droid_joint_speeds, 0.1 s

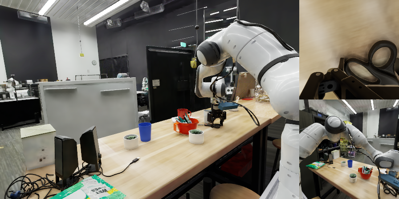R joints -9 43 -41 -102 40 132 -50, 459 -465 2, 0 0 -100, 35 94 0, 82. Camera -23 545 351, 76 -64 -13, -65 -76 -5

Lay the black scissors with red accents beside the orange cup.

[0.01, -0.01, -0.01, -0.02, 0.00, -0.01, 0.01, 0.53]
